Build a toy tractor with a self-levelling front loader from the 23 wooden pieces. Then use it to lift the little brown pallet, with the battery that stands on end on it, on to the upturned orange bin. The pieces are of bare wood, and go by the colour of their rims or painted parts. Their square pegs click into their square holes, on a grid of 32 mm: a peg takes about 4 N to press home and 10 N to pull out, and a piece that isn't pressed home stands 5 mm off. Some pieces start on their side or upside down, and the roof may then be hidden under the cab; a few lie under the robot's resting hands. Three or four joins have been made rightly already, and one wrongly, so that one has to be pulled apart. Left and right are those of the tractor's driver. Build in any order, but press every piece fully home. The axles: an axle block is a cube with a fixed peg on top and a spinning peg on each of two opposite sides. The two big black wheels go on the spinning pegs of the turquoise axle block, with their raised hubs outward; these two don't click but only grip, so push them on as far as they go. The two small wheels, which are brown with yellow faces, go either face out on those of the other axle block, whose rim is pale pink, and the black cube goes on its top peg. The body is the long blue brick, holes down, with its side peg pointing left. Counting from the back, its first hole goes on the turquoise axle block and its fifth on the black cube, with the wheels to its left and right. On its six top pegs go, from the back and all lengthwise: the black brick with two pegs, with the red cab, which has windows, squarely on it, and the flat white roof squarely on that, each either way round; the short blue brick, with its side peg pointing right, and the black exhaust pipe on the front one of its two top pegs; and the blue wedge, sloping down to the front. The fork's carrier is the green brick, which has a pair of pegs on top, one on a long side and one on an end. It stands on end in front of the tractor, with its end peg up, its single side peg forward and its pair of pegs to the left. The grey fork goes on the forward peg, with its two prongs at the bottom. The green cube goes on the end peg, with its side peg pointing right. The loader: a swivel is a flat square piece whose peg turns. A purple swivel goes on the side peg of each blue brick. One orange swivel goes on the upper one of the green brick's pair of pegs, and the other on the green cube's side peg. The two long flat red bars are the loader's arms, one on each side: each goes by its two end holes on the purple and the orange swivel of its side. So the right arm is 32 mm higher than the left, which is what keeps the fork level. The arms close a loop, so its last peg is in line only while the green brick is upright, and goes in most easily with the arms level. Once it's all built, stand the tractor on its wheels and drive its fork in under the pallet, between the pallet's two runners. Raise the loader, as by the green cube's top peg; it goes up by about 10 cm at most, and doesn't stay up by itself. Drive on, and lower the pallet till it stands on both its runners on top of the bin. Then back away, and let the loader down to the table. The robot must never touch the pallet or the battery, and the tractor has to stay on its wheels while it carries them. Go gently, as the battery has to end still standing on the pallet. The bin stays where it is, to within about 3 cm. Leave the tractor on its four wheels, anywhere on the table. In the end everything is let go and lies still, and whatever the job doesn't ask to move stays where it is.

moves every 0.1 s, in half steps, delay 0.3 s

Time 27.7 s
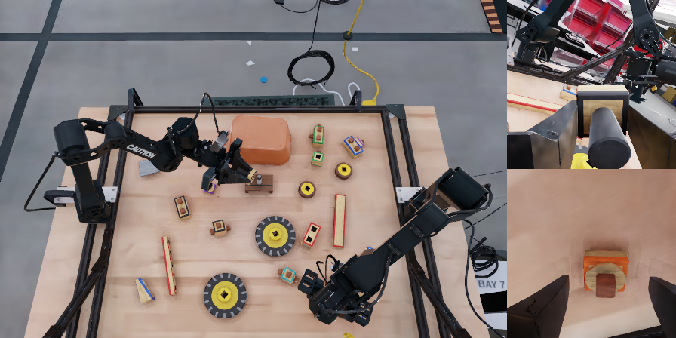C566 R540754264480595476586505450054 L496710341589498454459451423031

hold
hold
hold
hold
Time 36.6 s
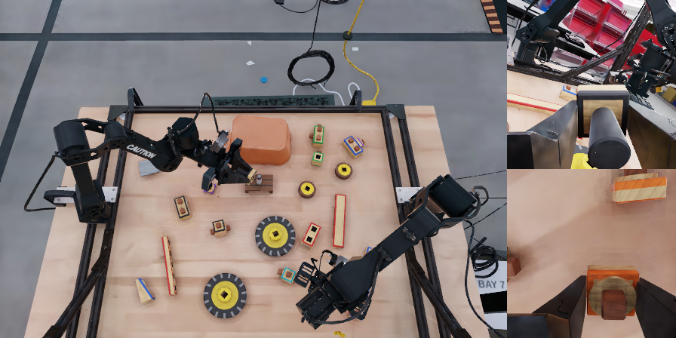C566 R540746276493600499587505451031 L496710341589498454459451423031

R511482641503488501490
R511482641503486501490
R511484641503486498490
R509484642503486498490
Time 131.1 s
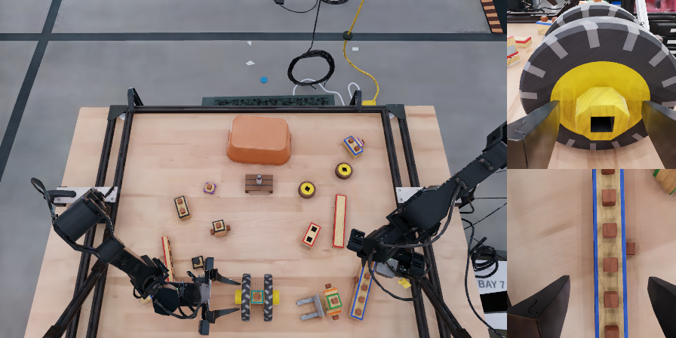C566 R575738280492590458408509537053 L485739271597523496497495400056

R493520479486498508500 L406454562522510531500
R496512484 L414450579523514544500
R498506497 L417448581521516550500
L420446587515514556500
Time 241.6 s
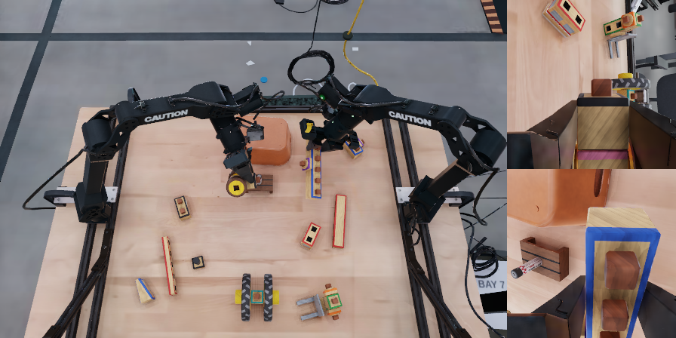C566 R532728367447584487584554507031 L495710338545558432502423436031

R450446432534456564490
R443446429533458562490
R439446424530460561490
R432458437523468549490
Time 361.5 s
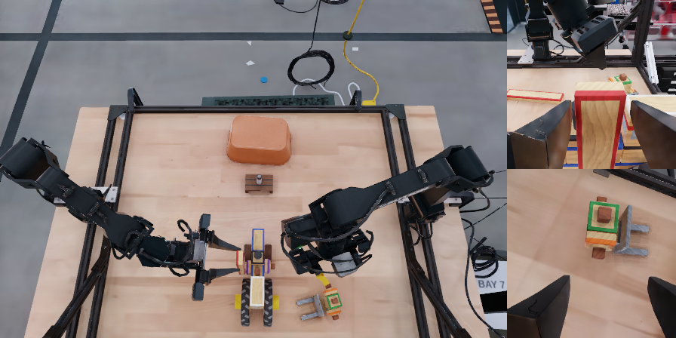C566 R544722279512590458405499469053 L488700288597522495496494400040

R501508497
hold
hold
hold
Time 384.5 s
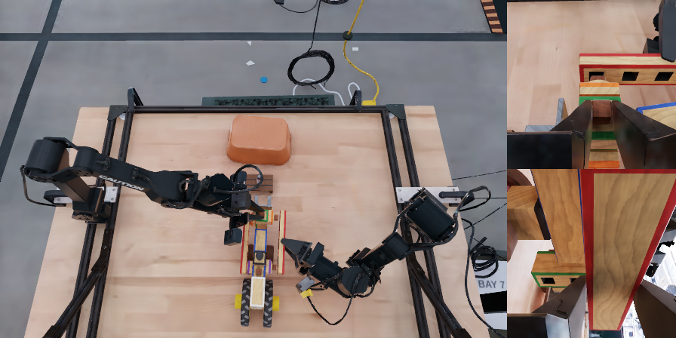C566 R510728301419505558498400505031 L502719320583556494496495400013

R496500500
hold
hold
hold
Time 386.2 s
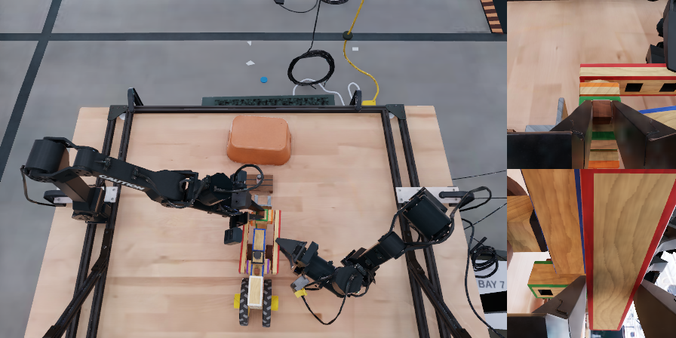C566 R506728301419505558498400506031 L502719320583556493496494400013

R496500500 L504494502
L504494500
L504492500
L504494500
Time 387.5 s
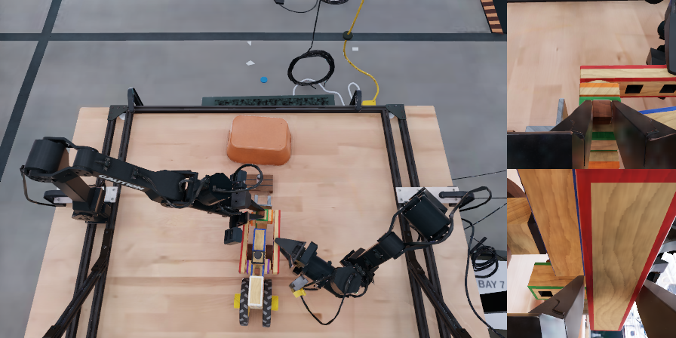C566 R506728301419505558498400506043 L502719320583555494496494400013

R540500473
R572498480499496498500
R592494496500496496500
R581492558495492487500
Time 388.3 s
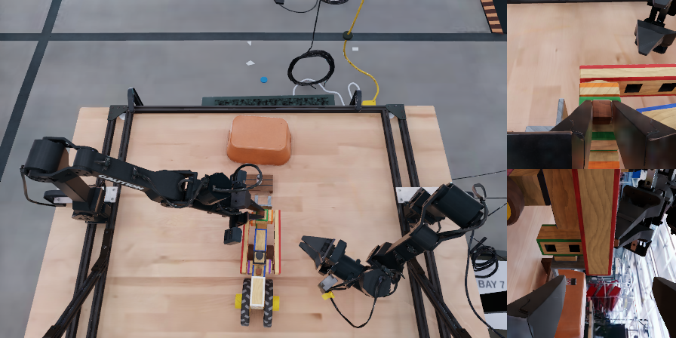C566 R524726305417510555493401508059 L502719320583555493496494400013

R522496605476498477500 L495524507500496500490
R514494573481498488500 L495530507
R510496554488500491500 L496530509500496500490
R505496525494500497500 L495526507
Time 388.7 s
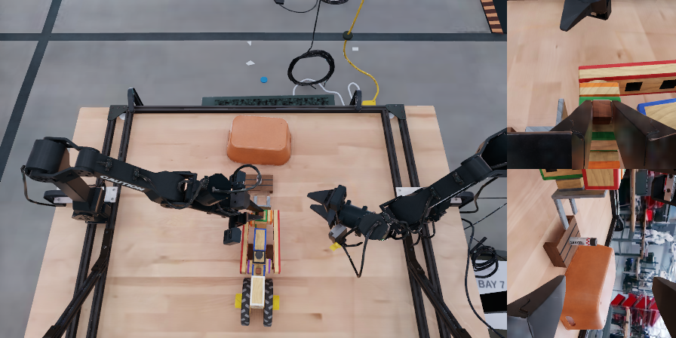C566 R530725329419536547472407524059 L501722321583555493496494400013

R502498508 L497522506
L498516505
L499514503500498500490
L500508500
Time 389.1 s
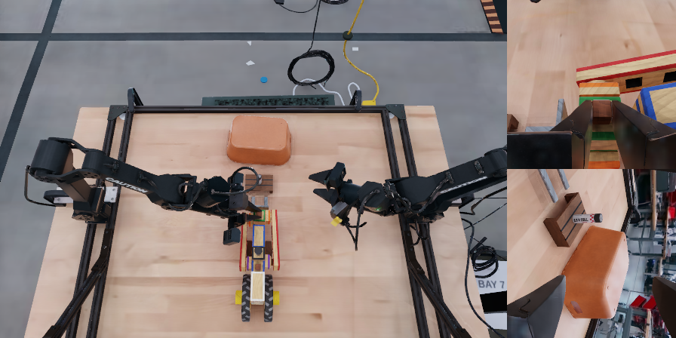C566 R532724338422544544467411531059 L500727322583555495498494400013

hold
hold
hold
hold
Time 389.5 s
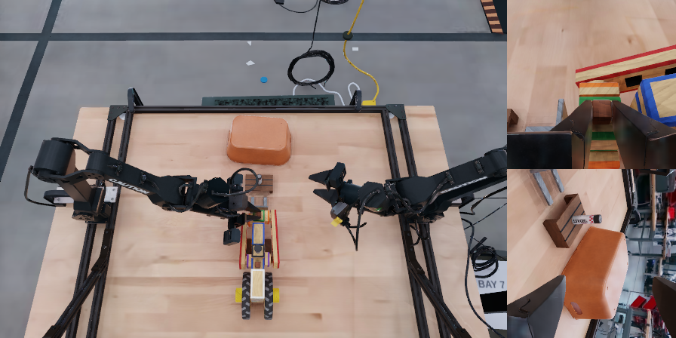C566 R532724338421544544467411531059 L500729323583555496499494400013

hold
hold
L501498502500500500514
L501498502500500500508
L500500500500500500506
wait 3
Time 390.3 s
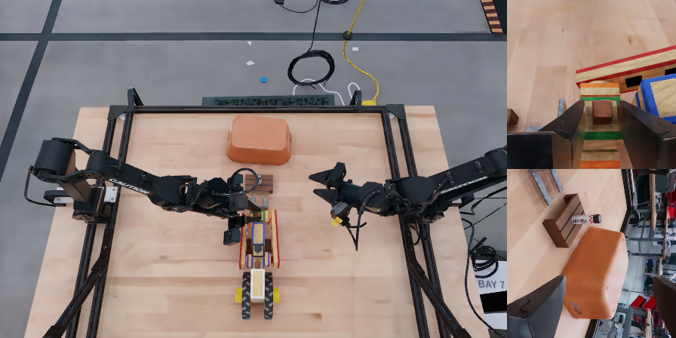C566 R532724338421544544467411531059 L500729323583555496499494400022

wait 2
L482488501
L466478501
L446464498506510506500
L433454499513522511500
L447450496524544518500
L466452492531562522500
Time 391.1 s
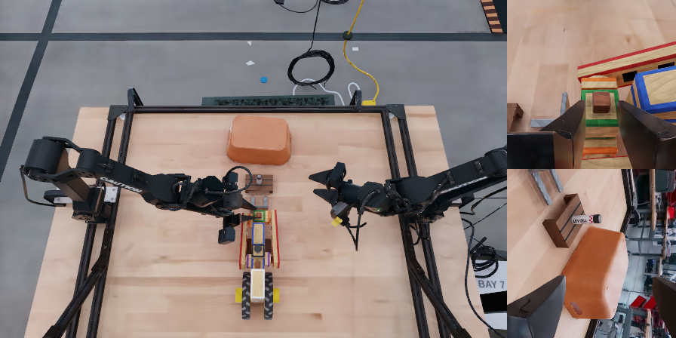C566 R532724338421544544467411531059 L496726323583555496499494400021

L497456483530570520500
L518464478526574517500
L531474473519576512500
L533478470512578509500
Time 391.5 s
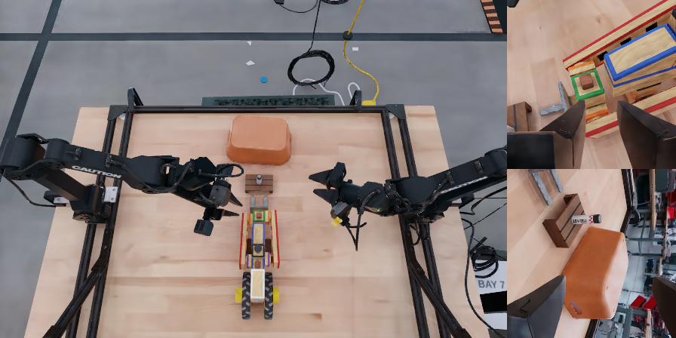C566 R532724338421544544467411531059 L488716321571567480467507406021

L533486465505580502500
L534488462499578498500
L533494456492576491500
L533500456488572486500
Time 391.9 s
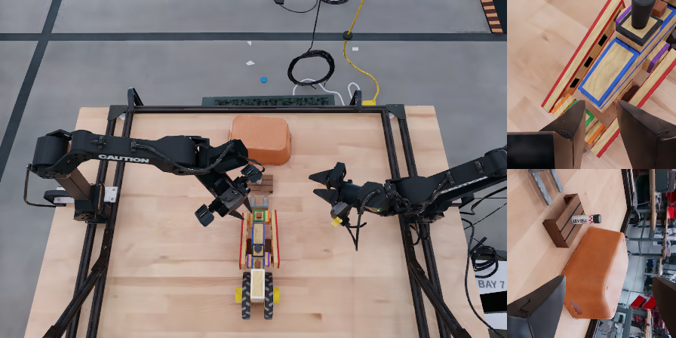C566 R532724338421544544467411531059 L495711315548575455423511437021

L531508457483560482500
L527516462481548483500
L518522471485532486500
L511524480487522489500
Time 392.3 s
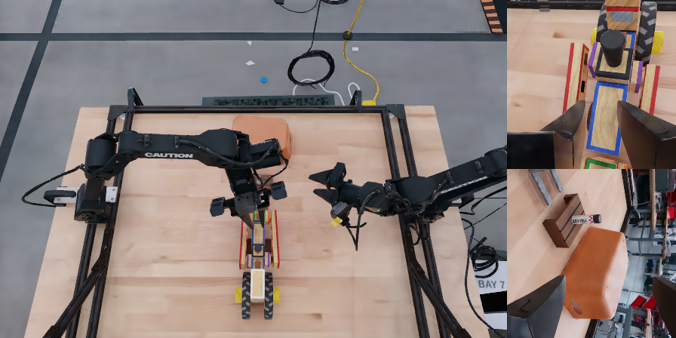C566 R532724338421544544467411531059 L502710305523569431403515482021

L506516490494510494500
L503504498
hold
hold
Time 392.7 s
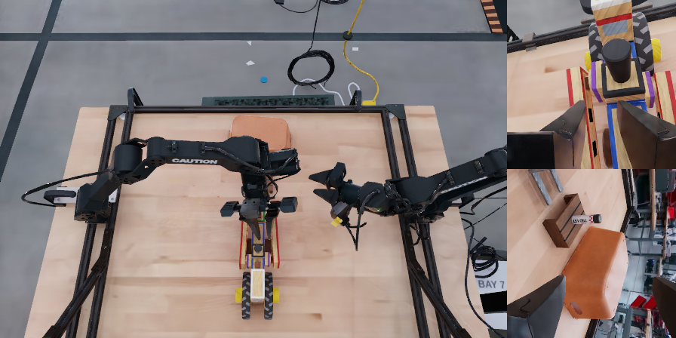C566 R532724338421544544467411531059 L506714300513559421403523501021

hold
hold
L500500500500500500540
L500500500500500500540
L500500500500500500540
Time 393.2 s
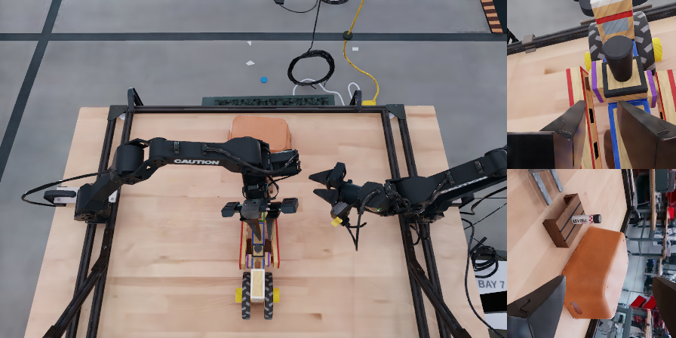C566 R532724338421544544467411531059 L506715300513559420403523501021

L500500500500500500527
L500500500500500500515
L500500500500500500506
hold
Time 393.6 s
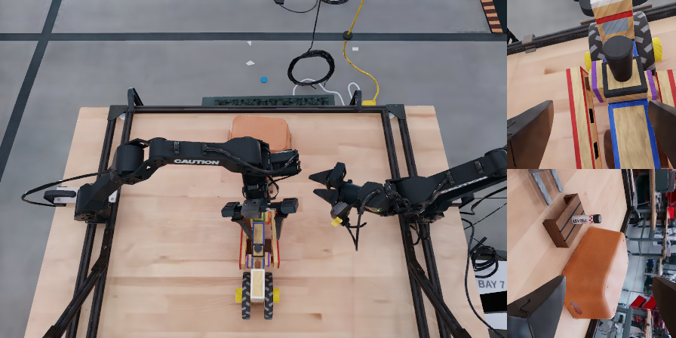C566 R532724338421544544467411531059 L506715300513559420403523501069

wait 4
L499512487499500514500
L499524470498498529500
L499536457498500538500
L497542451499500539500
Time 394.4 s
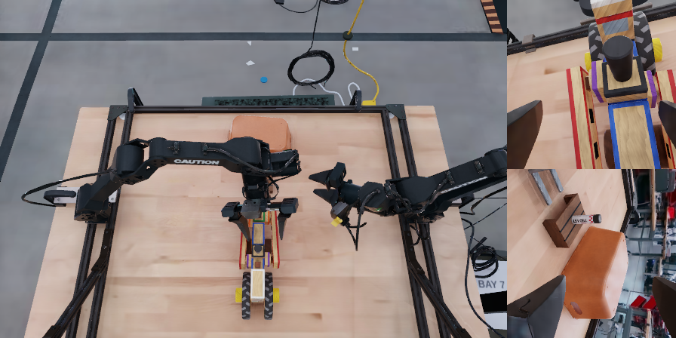C566 R532724338421544544467411531059 L506715299513559420403522501079

L499534457500500525500
L501526465501500513500
L502514483
L502506496
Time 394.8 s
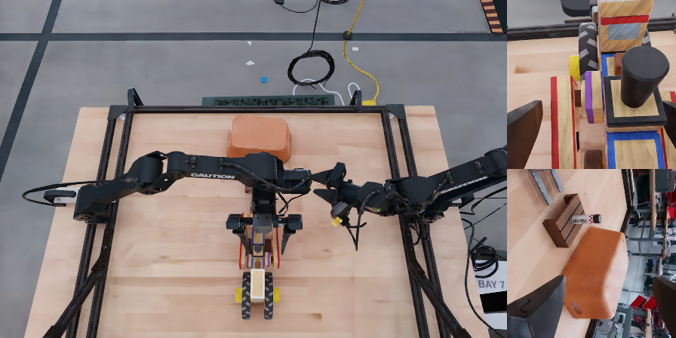C566 R532724338421544544467411531059 L506722291499560420400499501079

hold
hold
hold
L498502501500500500460
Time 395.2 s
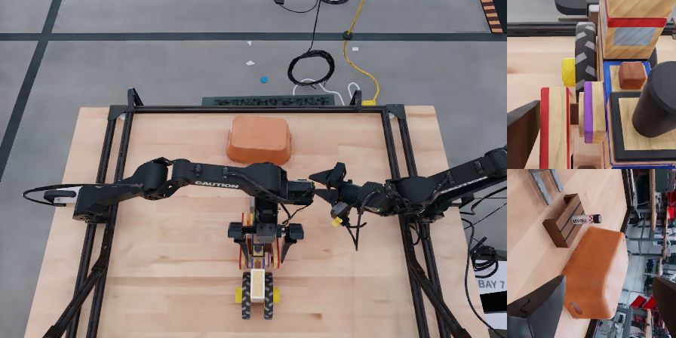C566 R532724338421544544467411531059 L506725288496560420400495500079

L499502498500500500460
L500500500500500500460
L500500500500500500460
L500502500500500500460
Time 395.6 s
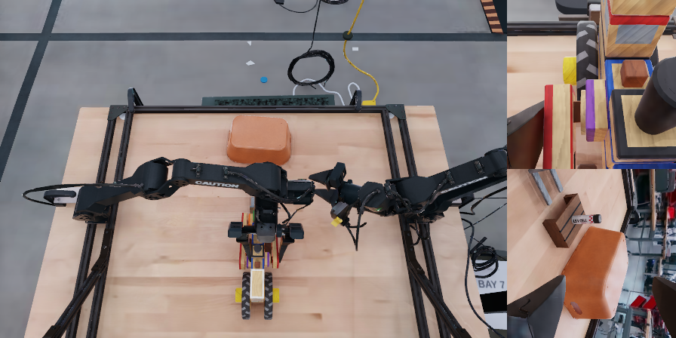C566 R532724338421544544467411531059 L506725288496560420400494500066

L500500500500500500460
hold
hold
hold
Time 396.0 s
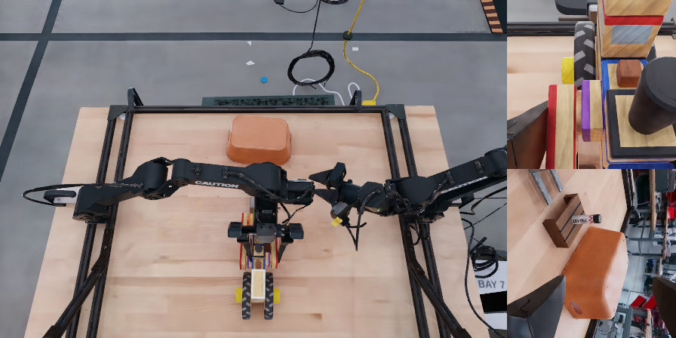C566 R532724338421544544467411531059 L506725288496560420400494500063

hold
L500500500500500500518
L500500500500500500518
L500500500500500500516
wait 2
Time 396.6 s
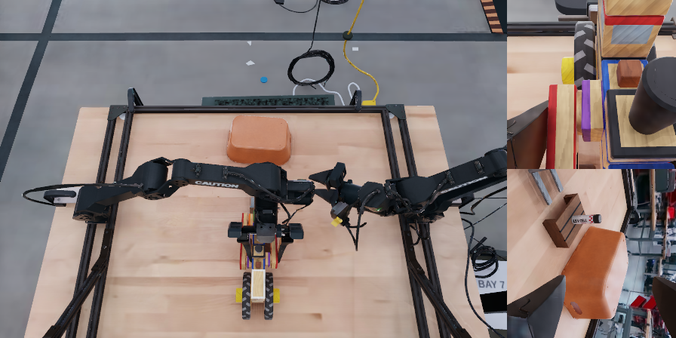C566 R532724338421544544467411531059 L506725288496560420400495500071

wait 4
L498488517500498496500
L499474535500498488500
L489466557507490480500
L480462566516482475500
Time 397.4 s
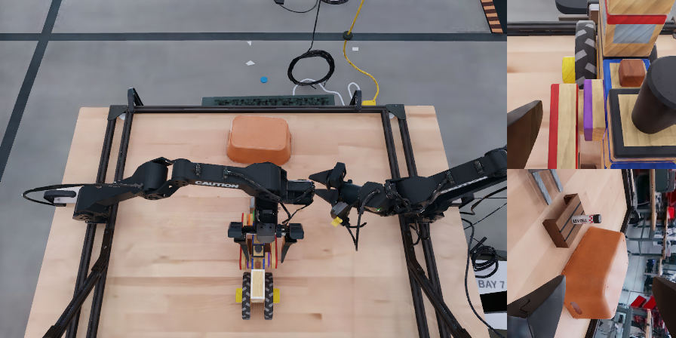C566 R532724338421544544467411531059 L506725288497560420400495500079

L468478557525458491500
L465492547528438509500
L466500538521424513500
L471498535515420506500
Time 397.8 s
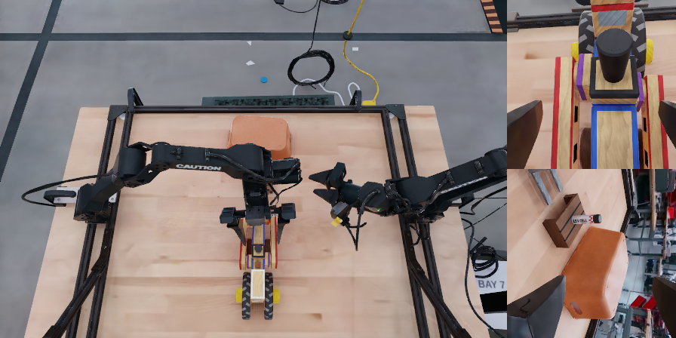C566 R532724338421544544467411531059 L503718300512566425401507491079

L475500533503418498500
L477500532499420494500
L477502532489422488500
L476502534484422484500
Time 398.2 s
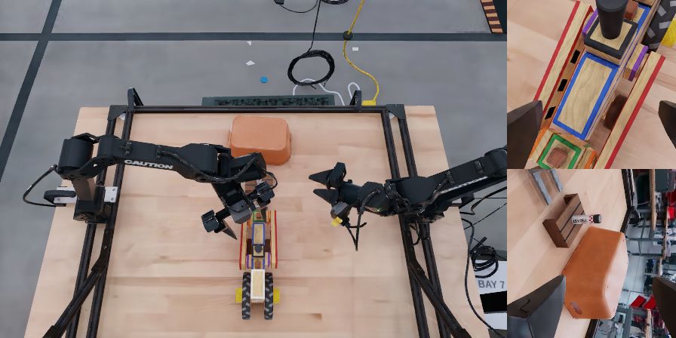C566 R532724338421544544467411531059 L496718309540577450417507444079

L479506535478428478500
L484510537475430475500
L498516529474442478500
L512520521475454480500
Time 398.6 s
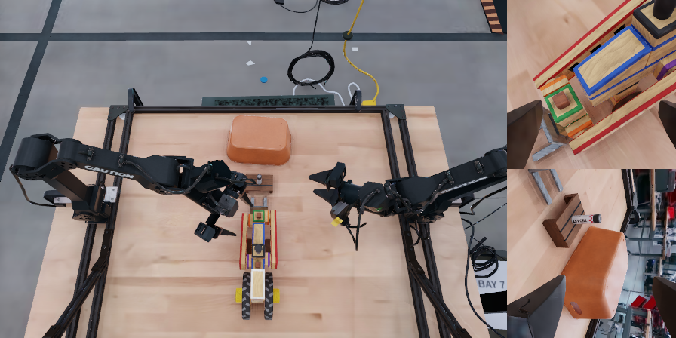C566 R532724338422544544467411531059 L490718316567570475459507409079

L522518511485474486500
L524520502493488492500
L515510498
L505504497
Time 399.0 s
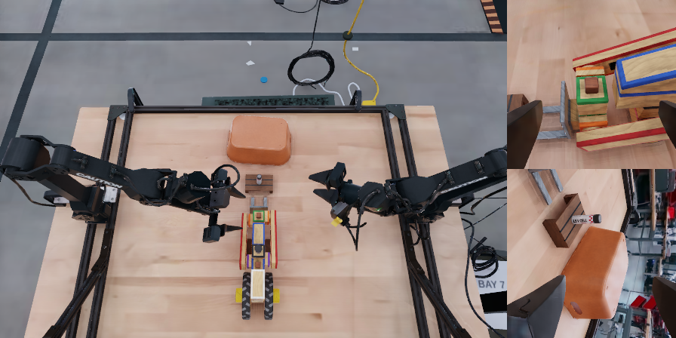C566 R532724338422544544467411531059 L490722322583556494496496400079

hold
hold
hold
hold
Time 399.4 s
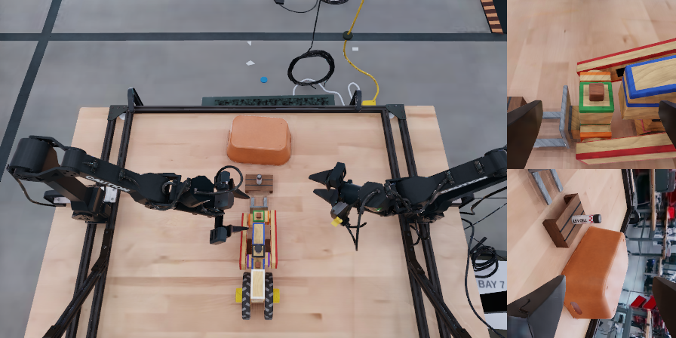C566 R532724338422544544467411531059 L492724322584554497499495400079

L500498500500500500460
L500500500500500500460
L502500499500500500461
L500498500500500500480
L500500500500500500492
hold
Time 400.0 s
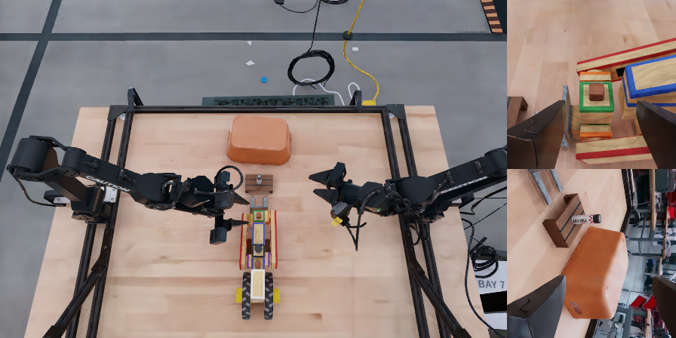C566 R532724338422544544467411531059 L492724322584554497499495400042

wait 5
L510508501
L522516502498500501500
L531522501
L534520499
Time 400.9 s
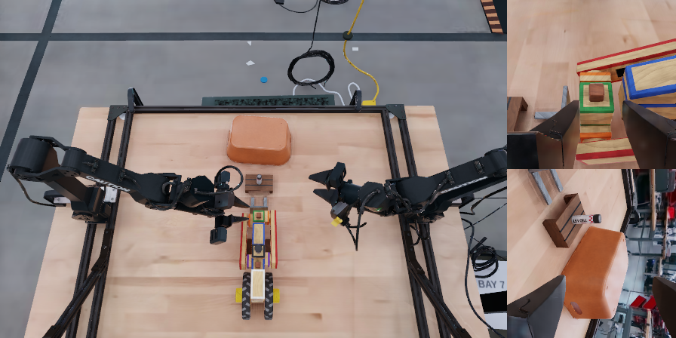C566 R532724338422544544467411531059 L492724322584554497499495400029

L528518500
L521512500
L510508501
L504502500
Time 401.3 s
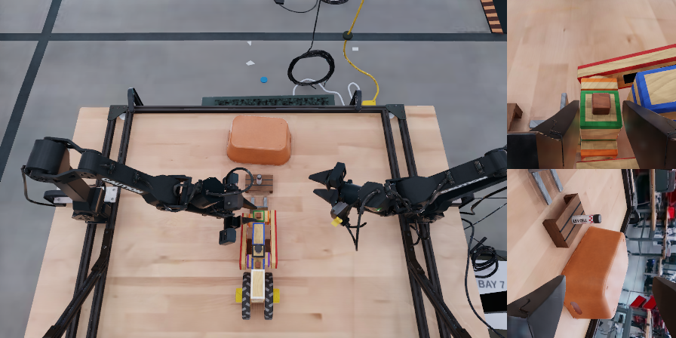C566 R532724338422544544467411531059 L498728322584555497500494400029

hold
hold
hold
L500500500498500501472
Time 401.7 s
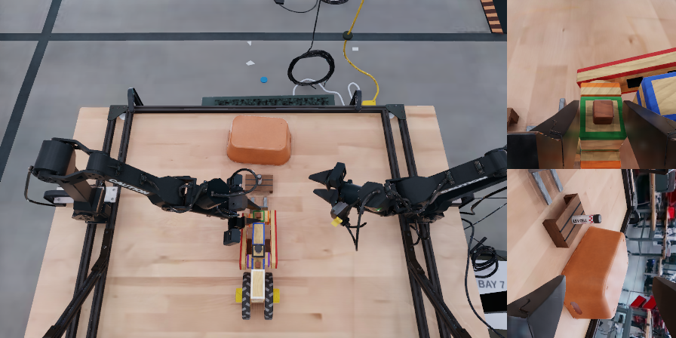C566 R532724338421544544467411531059 L500729323584555497500494400029

L499500498498500501472
L500500500500500500484
L500500500500500500488
L500500500500500500488
L500500500500500500488
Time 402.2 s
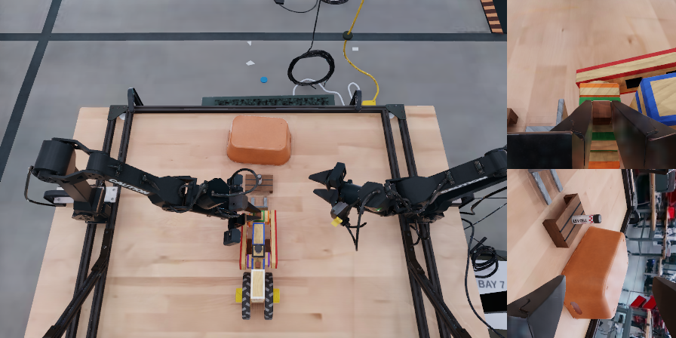C566 R532724338421544544467411531059 L500729322583555496500494400013

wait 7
L499500507
L501500513
L499498523
L499498531
L500496537
L499496539
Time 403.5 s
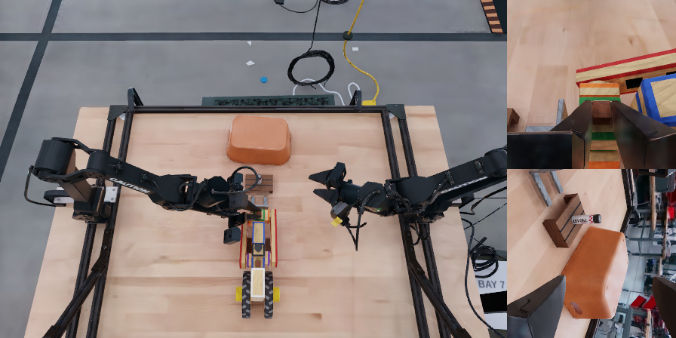C566 R532724338421544544467411531059 L500729324583555496500493400013

L500496537
L501498534
L501498527
L502498524
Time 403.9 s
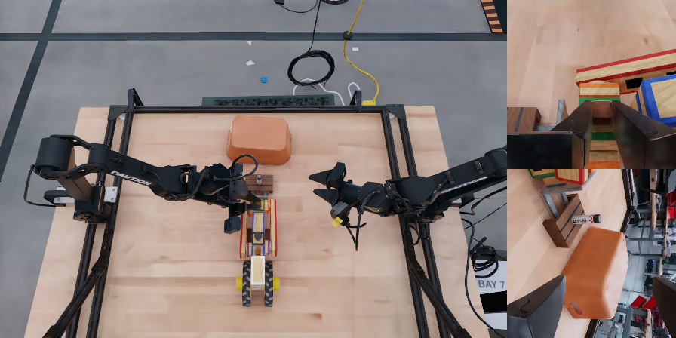C566 R532724338421544544467411531059 L500729331583555496500493400013

L501498518
L500496512
L498492505
L499490503
